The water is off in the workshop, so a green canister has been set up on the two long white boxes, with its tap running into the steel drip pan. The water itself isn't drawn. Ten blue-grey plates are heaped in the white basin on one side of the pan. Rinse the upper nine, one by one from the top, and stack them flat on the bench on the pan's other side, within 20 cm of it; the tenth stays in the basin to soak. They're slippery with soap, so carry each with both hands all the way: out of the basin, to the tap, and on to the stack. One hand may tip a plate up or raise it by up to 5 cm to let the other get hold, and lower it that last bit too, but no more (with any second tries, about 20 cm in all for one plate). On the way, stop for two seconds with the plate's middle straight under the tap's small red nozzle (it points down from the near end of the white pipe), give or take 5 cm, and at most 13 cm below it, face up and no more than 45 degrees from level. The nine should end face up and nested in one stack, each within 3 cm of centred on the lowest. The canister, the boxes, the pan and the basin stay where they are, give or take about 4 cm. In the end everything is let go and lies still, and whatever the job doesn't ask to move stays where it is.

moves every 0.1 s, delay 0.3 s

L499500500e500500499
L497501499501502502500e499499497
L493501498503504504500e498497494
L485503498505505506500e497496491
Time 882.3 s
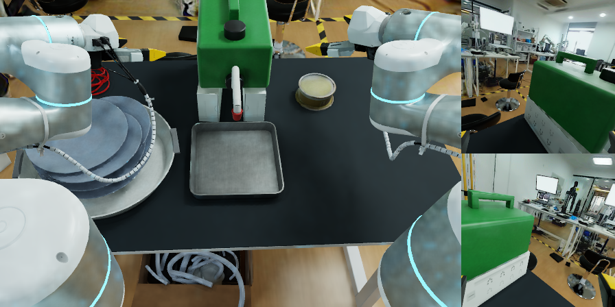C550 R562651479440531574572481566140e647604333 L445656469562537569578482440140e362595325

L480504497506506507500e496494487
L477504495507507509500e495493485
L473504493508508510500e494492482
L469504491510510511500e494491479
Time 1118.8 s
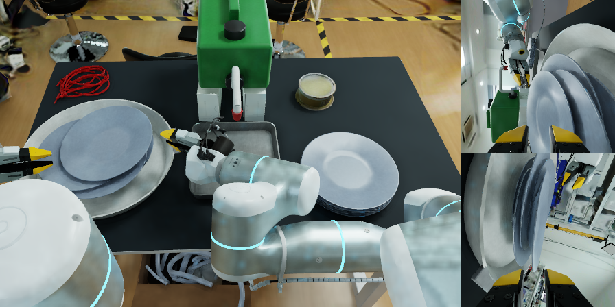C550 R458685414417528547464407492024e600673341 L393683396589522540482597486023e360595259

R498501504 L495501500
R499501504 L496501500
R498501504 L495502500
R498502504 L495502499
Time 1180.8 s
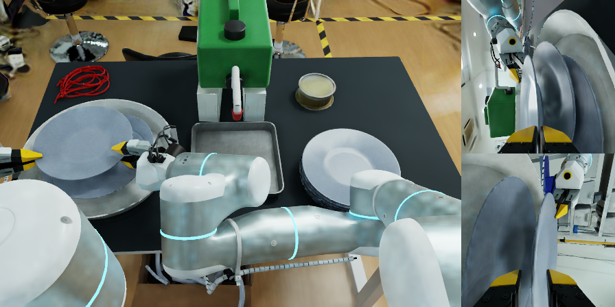C550 R429689404412534534468406512029e575674353 L384688401589523539479597490003e358602265

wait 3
R500500500500500500471 L500499500
R500500500500500500471
R500499500500500500484
hold
R506499499 L507499499
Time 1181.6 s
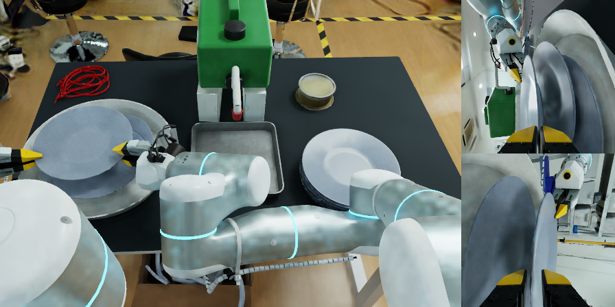C550 R429689404412534534468406512011e575674354 L384688401589523539479597490003e358602265

R512499499 L513499499
R516499499 L517498498
R516499499 L517498498
R516499498 L517499498
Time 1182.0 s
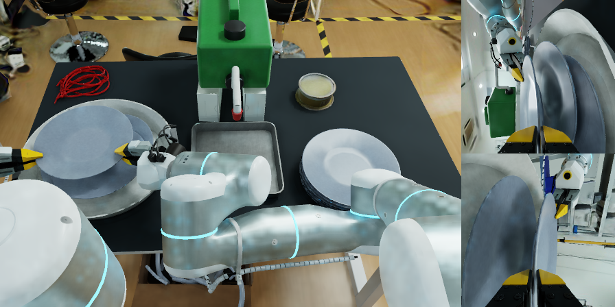C550 R430689404412534534467406511005e576674354 L385688401589523539479597490003e358602265

R516499498 L517499498
R516499498 L517499497
R516499498 L517499497
R511500498 L512500498
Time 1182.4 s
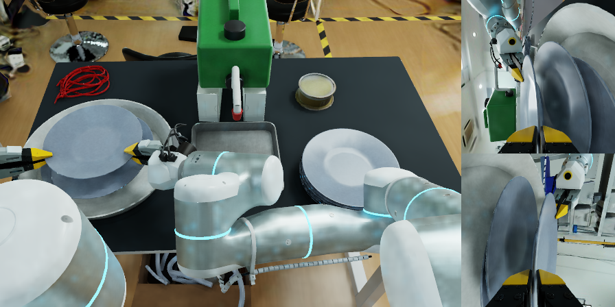C550 R436688404412534534467406511005e582672353 L391687401589523539479597490003e358601263

R511500499 L512500498
R513500499498500501496 L514500498
R516499498 L517499498
R516499498 L517499498
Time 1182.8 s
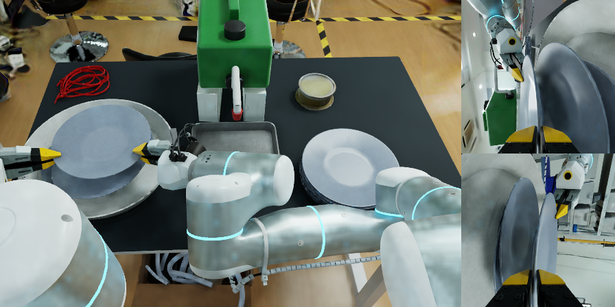C550 R441688404412534534467406511005e588671352 L396687401589523539479597490003e359601262

R516499498 L517499498
R516499498 L517499498499500500497
R516499498 L517499497
R516499498 L517499497
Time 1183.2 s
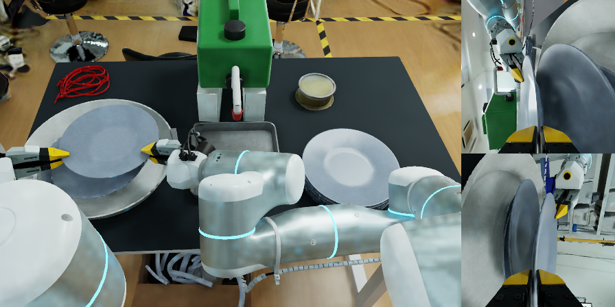C550 R447687404412534534468406512005e594669351 L402687401589523539479597490003e359601261

R511500498 L512500498
R512500499 L512500498
R514500499 L514500498
R517500499 L518500498
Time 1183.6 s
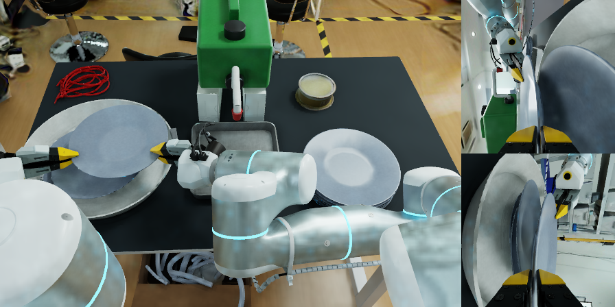C550 R453687403412534533468406512005e600667349 L408686400589523539479597490003e359601259

R517500499 L518500498499500499497
R517500499 L518500498
R517500499 L518500498
R517500499499501501497 L518500497
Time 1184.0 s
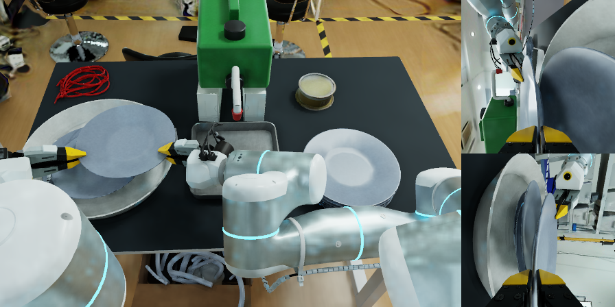C550 R457687403412534533468406512005e605665347 L413686400589524539479597490003e360602259

R517500499 L518500497
R512500499 L512500498
R512500500 L513500498
R514500500 L515500498
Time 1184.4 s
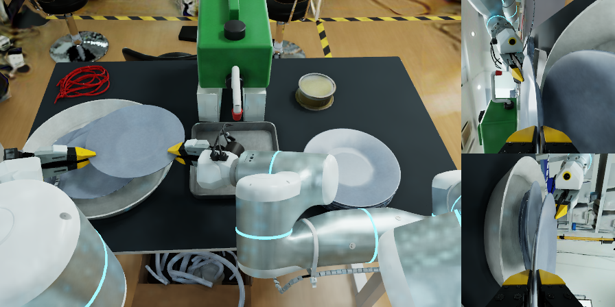C550 R463686403412534533468406512005e611663345 L418686400589524539479597489003e360602258

R517501500500500500497 L518500497499499500497
R518500500 L518500497
R518500500 L519500497
R518500500500500501497 L519500497
